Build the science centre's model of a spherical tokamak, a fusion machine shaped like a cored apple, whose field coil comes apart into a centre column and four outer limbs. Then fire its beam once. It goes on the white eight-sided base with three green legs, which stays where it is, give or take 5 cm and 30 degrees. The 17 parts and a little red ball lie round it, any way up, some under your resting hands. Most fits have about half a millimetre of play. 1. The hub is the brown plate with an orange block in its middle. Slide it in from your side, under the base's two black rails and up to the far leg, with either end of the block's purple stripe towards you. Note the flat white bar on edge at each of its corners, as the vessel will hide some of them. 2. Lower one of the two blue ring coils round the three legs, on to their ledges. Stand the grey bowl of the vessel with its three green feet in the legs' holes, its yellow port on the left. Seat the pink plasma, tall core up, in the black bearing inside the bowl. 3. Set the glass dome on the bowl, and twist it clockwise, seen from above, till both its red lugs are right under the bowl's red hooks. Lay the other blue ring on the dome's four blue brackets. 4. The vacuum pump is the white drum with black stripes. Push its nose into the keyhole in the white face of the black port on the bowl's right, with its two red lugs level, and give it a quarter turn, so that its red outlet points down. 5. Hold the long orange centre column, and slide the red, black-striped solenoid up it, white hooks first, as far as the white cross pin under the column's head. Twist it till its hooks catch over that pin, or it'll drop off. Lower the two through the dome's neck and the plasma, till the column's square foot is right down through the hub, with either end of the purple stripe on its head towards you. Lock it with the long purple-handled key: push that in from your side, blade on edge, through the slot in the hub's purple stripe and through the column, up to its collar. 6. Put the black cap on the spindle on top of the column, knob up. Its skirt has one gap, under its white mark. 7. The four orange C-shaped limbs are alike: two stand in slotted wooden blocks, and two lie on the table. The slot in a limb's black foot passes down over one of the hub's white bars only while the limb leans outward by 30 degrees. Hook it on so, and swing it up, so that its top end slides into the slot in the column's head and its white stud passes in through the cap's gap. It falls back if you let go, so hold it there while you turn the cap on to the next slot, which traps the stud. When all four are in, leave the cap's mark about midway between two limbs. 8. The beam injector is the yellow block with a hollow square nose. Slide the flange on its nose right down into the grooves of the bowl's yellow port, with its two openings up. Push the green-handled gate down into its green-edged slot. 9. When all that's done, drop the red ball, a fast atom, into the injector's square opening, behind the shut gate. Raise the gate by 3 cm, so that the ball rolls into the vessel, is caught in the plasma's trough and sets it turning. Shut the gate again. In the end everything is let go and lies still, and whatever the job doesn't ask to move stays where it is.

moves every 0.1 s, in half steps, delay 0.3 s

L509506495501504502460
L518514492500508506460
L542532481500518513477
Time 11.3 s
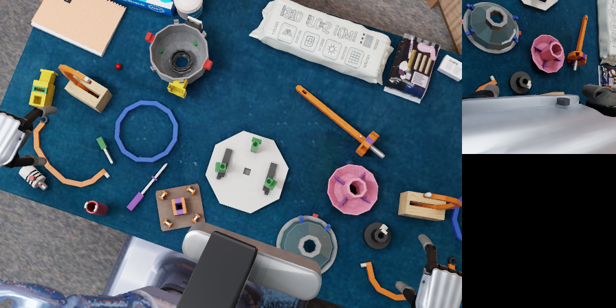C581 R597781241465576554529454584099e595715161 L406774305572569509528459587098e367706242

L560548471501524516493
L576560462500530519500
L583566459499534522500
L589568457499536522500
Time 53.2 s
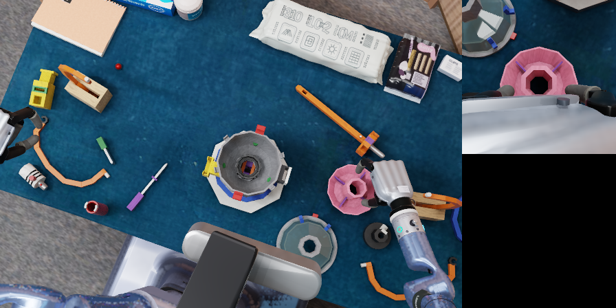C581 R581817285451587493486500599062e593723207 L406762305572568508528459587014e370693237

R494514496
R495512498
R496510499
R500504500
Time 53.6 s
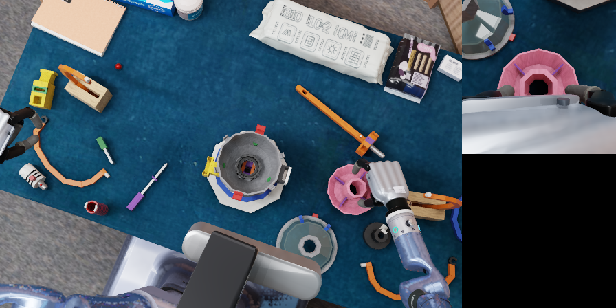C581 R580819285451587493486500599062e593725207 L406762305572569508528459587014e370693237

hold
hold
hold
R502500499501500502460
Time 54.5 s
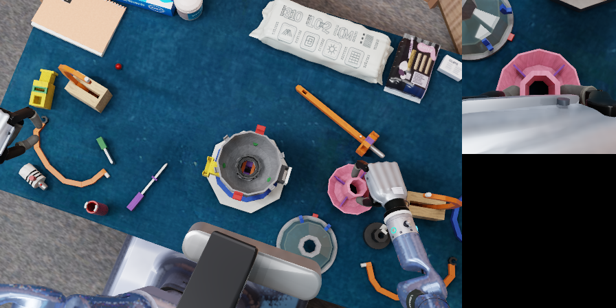C581 R579821285450587494487500599045e593727207 L406762305572569508528459587014e370693237

R500488500
R494466502
R491450503502498499490
R472426512503492501490
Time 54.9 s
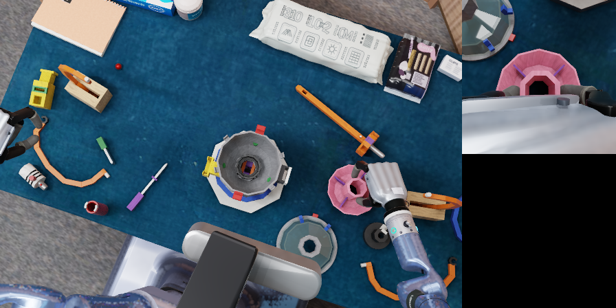C581 R580820284450586493487501599045e593725207 L406762305572569508528459587014e370693237

R451412512500486500490
R440404516502484499490
R439408514502484499490
R437414513502482499490
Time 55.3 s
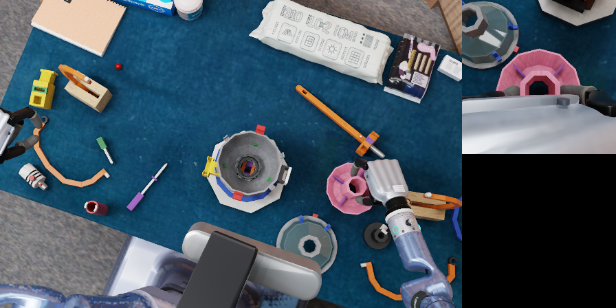C581 R576809284450586491483501599045e593715206 L406762305572569508528459587014e370693237

R431414515502480499490
R425420515499480498490
R421426516501478497490
R413436517501476497490
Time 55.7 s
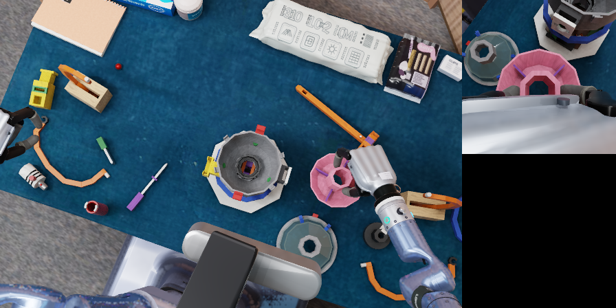C581 R563791287451586486472500596045e589700207 L406762305572569508528459587014e370693237

R409442518501474497490
R401456519502472499490
R401468521503472497490
R399496520501472497490
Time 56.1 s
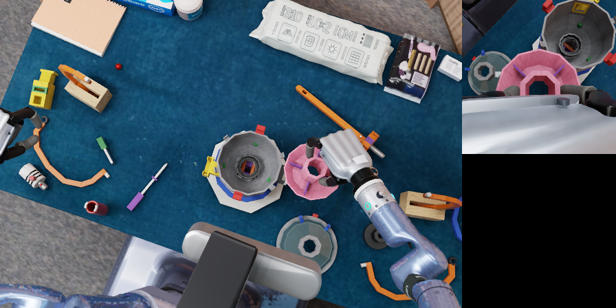C581 R546776290454586478457500590045e582690210 L406762305572569508528459587014e370693237

R395514521502470499490
R416528514500476500490
R434528510502482499490
R467524507500492500490
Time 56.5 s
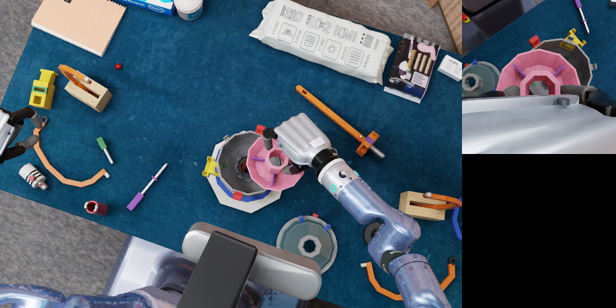C581 R525772295460586470440500580045e576689218 L406762305572569508528459587014e370693237

R486516503
R499506503
hold
hold
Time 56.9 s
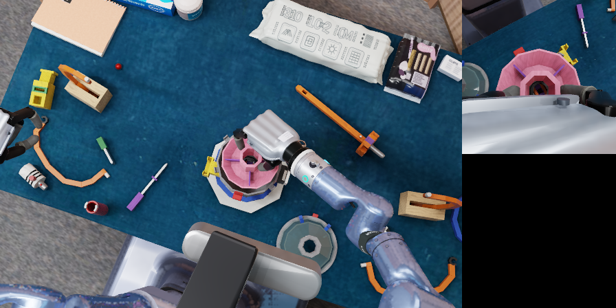C581 R514778296463587466432500574045e572694225 L406762305572569508528459587014e370693237

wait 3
R500504500
R500508500503500501490
R500524500
R499540496503500503490
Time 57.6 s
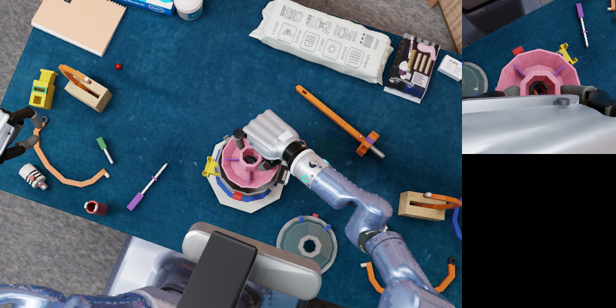C581 R514778296463587466433500574045e572695226 L406762305572569508528459587014e370693237

R501550496
R502546499
R498538501
R498522501
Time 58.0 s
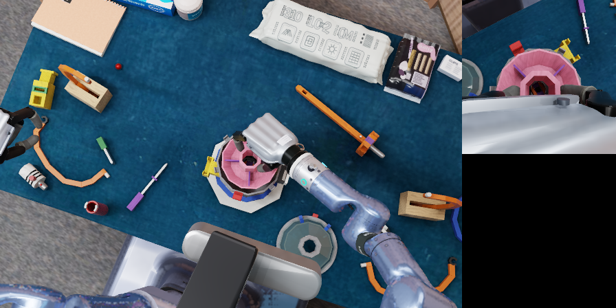C581 R514785296463587468432498573045e575700227 L406762305572569508528459587014e370693237

R498518501
R499520503
R500520500
R500514500
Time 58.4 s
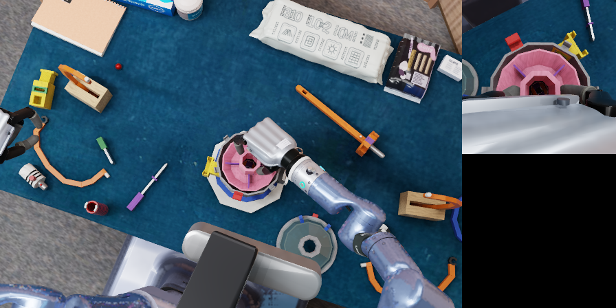C581 R514792296462587468432497574045e576707228 L406762305572569508528459587014e370693237

R500510500
R500512500
R501514502
R500510500
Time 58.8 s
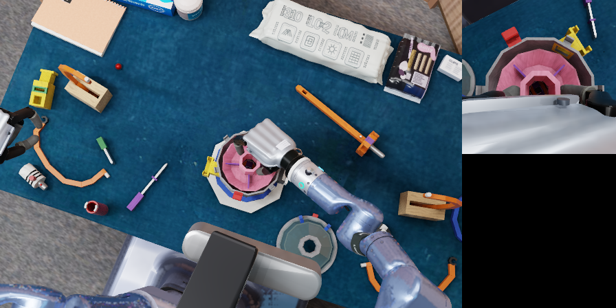C581 R514795296462587468432497574045e576710229 L406762305572569508528459587014e370693237

R500506500
R500506500
R500504500
hold
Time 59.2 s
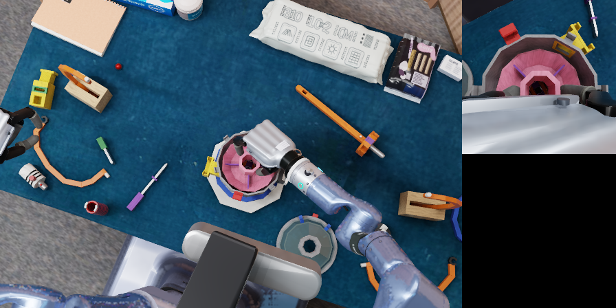C581 R514797296462587468432497574045e576712229 L406762305572569508528459587015e370693237

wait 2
R500500500500500500525
R500500500500500500525
R500500500500500500520
R500502500500500500506
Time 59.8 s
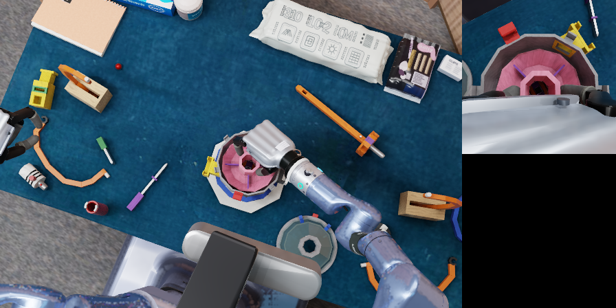C581 R514798296462587468432497574046e576712229 L406762305572569508528459587015e370693237

hold
hold
hold
R503494501
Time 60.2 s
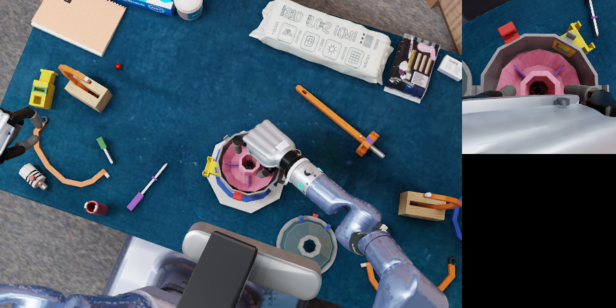C581 R514798296462587468432497574058e576712229 L406762305572569508528459587015e370693237

R506486504
R514468510
R520454514
R544458479501504497500
R562468439501510497500
R571482417496514501500
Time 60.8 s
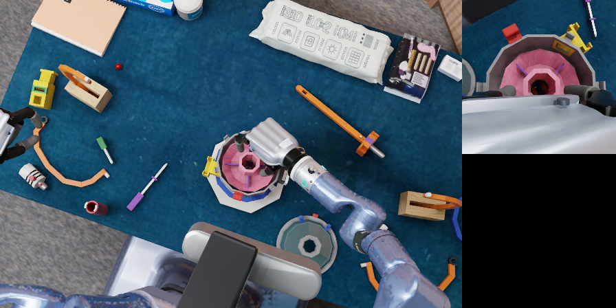C581 R516794297461586468433497574058e577709228 L406762305572569508528459587015e370693237

R570486415496516501500
R568510414498514501500
R566530414498514501500
R562554420496514501500
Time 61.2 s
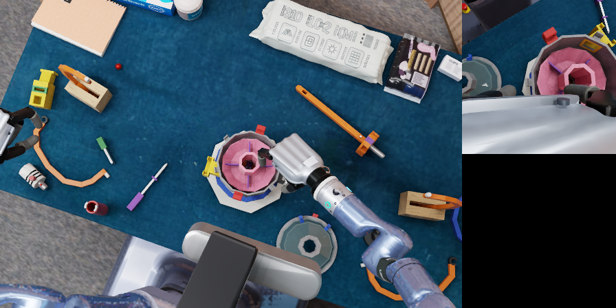C581 R529788285460587471438498578058e583701217 L406762305572569508528459587015e370693237

R556566428497512503500
R548578431498510501500
R548582435498510501500
R540574444499508503500
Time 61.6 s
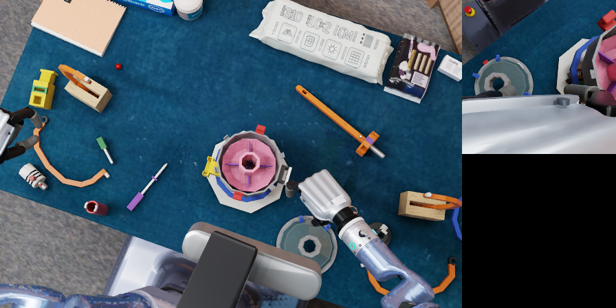C581 R543796268458587474446499584059e591703204 L406762305572569508528459587015e370693237

R538566451500506500500
R523542467500506500500
R514526478
R504510492
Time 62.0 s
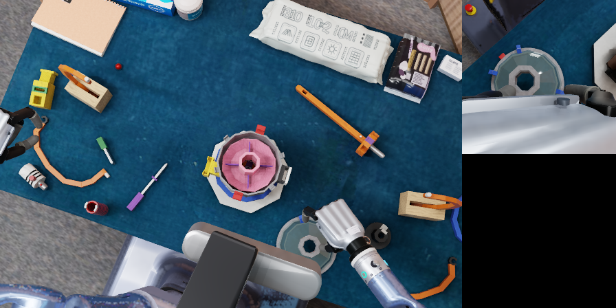C581 R553812256456587476451500587059e596714197 L406762305572569508528459587015e370693237

R501504496
hold
hold
hold
